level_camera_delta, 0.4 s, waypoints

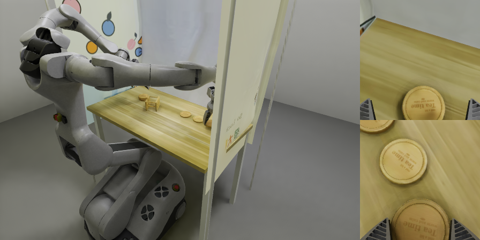R 188 726 1160, -11 95 29, 92 -1 38, 72. L -279 658 1513, 17 81 56, 96 0 -30, 114. Camera 766, 0 53 85, 100 -1 0

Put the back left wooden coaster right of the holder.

R499515499500500500487 L500500500500500500502
